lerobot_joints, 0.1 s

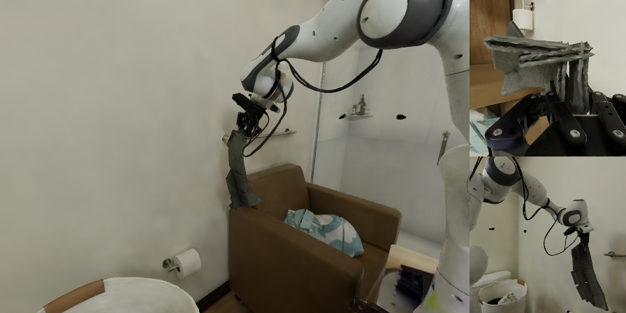R joints 21 18 -42 -103 37 141 56, 713 -184 325, 50 3 -86, 86 -10 50, 36. Camera 131 530 458, 64 -73 -24, -75 -66 1
{"j1.pos": 21.4, "j2.pos": 18.2, "j3.pos": -41.9, "j4.pos": -103.3, "j5.pos": 37.0, "j6.pos": 141.2, "j7.pos": 56.3, "grip.pos": 41}

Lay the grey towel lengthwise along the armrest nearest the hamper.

{"j1.pos": 21.5, "j2.pos": 17.8, "j3.pos": -41.9, "j4.pos": -103.7, "j5.pos": 37.1, "j6.pos": 141.3, "j7.pos": 56.1, "grip.pos": 0}
